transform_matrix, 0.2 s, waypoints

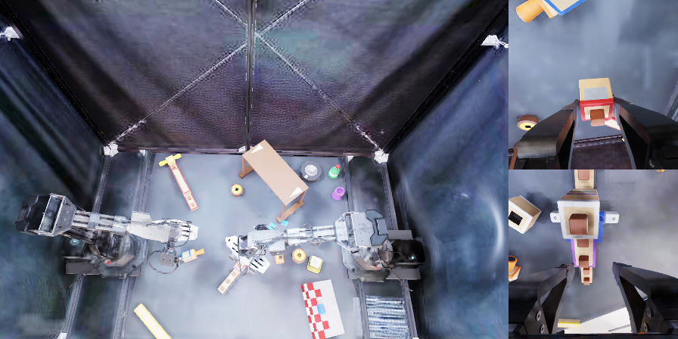R -61 7 91, -17 12 -98, -61 -79 1, 45. L 64 230 117, 30 -2 -95, 11 99 1, 31. Camera -228 6 1245, 42 -3 -91, 1 -100 3
right matrix: 0.773 -0.611 -0.169 -0.061 -0.599 -0.791 0.123 0.007 -0.209 0.006 -0.978 0.091; gripper: 0.045
left matrix: -0.947 0.105 0.304 0.064 0.102 0.994 -0.025 0.230 -0.305 0.008 -0.952 0.117; gripper: 0.031

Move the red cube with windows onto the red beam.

right matrix: 0.894 -0.369 0.254 -0.070 -0.363 -0.929 -0.073 -0.084 0.263 -0.027 -0.965 0.121; gripper: 0.044
left matrix: -0.839 -0.449 0.306 0.174 -0.417 0.893 0.167 0.241 -0.349 0.012 -0.937 0.087; gripper: 0.018
